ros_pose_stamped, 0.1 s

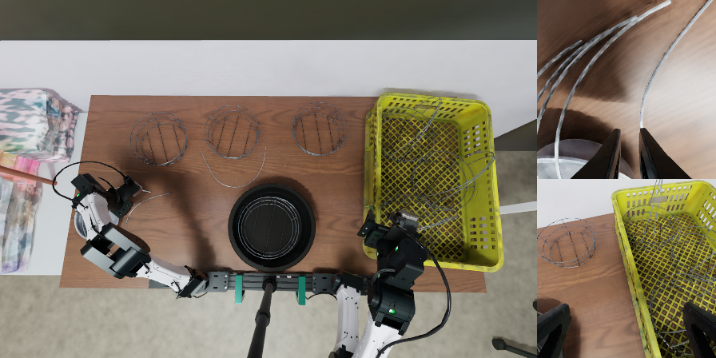R 214 -316 340, 79 -24 -57, -29 -96 0, 90. L 276 553 49, 4 5 -100, -60 -80 -6, 15. Camera 149 -1 1102, 22 1 -98, 2 -100 -1
right_pose: {position: {x: 0.2138, y: -0.3156, z: 0.3399}, orientation: {x: 0.877, y: -0.128, z: 0.458, w: 0.068}}
right_gripper: {position: 0.0899}
left_pose: {position: {x: 0.2760, y: 0.5532, z: 0.0488}, orientation: {x: -0.948, y: 0.316, z: -0.012, w: 0.029}}
left_gripper: {position: 0.0152}

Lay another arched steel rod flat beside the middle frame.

right_pose: {position: {x: 0.2140, y: -0.3157, z: 0.3399}, orientation: {x: 0.877, y: -0.129, z: 0.458, w: 0.068}}
right_gripper: {position: 0.0908}
left_pose: {position: {x: 0.2631, y: 0.5490, z: 0.0250}, orientation: {x: -0.951, y: 0.308, z: 0.002, w: 0.004}}
left_gripper: {position: 0.0160}
